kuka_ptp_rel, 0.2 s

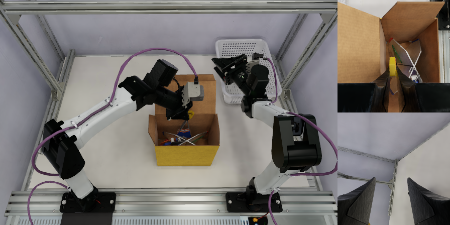R joints 3 95 51 43 -23 69, 473 -180 255, 89 45 -2, 13 -31 -94, 56. L joints -46 97 92 -42 35 30, 245 -59 243, -2 -79 -61, -100 0 4, 8. Camera -167 1 954, 51 1 -86, 0 -100 -1

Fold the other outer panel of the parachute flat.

R: GRIP(56.5)
L: PTP_REL {A1 -0.15, A2 0.33, A3 -1.16, A4 0.78, A5 -0.12, A6 0.22}
L: GRIP(0.0)
